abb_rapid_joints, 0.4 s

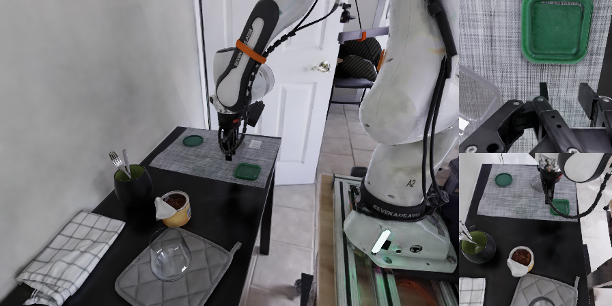R joints -44 16 16 -141 -10 158 -20, 431 -210 70, 1 0 -100, -1 100 0, 36. Camera 184 503 559, 28 -79 -54, -95 -31 -4
MoveAbsJ [-43.6,16.1,15.9,-141.3,-10.3,157.7,-19.7], vmax, fine, tool0;
g_MoveTo 35.8;

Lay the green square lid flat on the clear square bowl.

MoveAbsJ [-43.3,17.3,15.3,-140.0,-10.7,157.5,-19.1], vmax, fine, tool0;
